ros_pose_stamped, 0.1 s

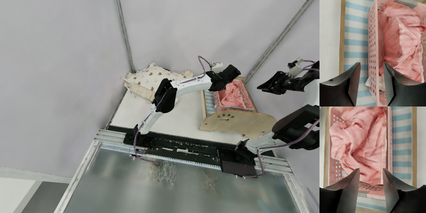R 341 -403 292, 79 24 -56, 2 -93 -37, 36. L 357 -151 252, 84 -22 -50, -1 -92 39, 36. Camera -241 126 734, 61 10 -79, 16 -99 0
right_pose: {position: {x: 0.3414, y: -0.4031, z: 0.2916}, orientation: {x: -0.880, y: 0.073, z: -0.435, w: 0.174}}
right_gripper: {position: 0.0360}
left_pose: {position: {x: 0.3571, y: -0.1506, z: 0.2523}, orientation: {x: 0.861, y: 0.089, z: 0.469, w: 0.176}}
left_gripper: {position: 0.0362}

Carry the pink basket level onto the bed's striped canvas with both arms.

right_pose: {position: {x: 0.3414, y: -0.4030, z: 0.2916}, orientation: {x: -0.880, y: 0.073, z: -0.435, w: 0.174}}
left_pose: {position: {x: 0.3580, y: -0.1505, z: 0.2627}, orientation: {x: 0.855, y: 0.096, z: 0.477, w: 0.179}}
left_gripper: {position: 0.0359}
